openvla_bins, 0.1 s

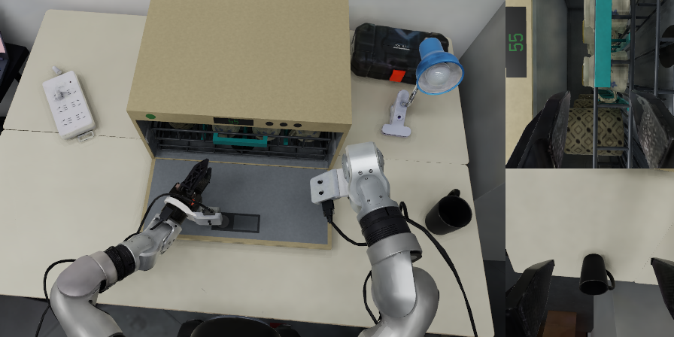R 210 57 785, 25 38 89, -8 -91 41, 74. L -99 -1 894, 53 -78 35, 0 40 91, 44. Camera 958, 0 -40 -92

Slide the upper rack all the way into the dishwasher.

128 128 128 128 128 128 229 128 128 128 128 128 128 135
